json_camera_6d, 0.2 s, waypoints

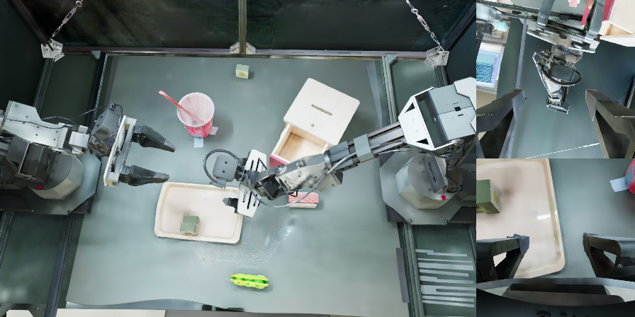R -21 70 934, -57 11 81, 24 -92 30, 61. L -148 7 781, 97 21 12, 12 -84 54, 61. Camera 955, -1 -38 -92
{"right": {"position": [-0.021, 0.070, 0.934], "rotation": [-0.787, -0.365, -0.498, 0.240, -0.924, 0.297], "gripper": 0.061}, "left": {"position": [-0.148, 0.007, 0.781], "rotation": [-0.213, 0.507, 0.835, 0.117, -0.835, 0.537], "gripper": 0.061}}

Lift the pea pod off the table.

{"right": {"position": [-0.017, 0.076, 0.931], "rotation": [-0.787, -0.365, -0.498, 0.240, -0.924, 0.297], "gripper": 0.061}, "left": {"position": [-0.140, 0.004, 0.782], "rotation": [-0.210, 0.543, 0.813, 0.103, -0.815, 0.571], "gripper": 0.061}}
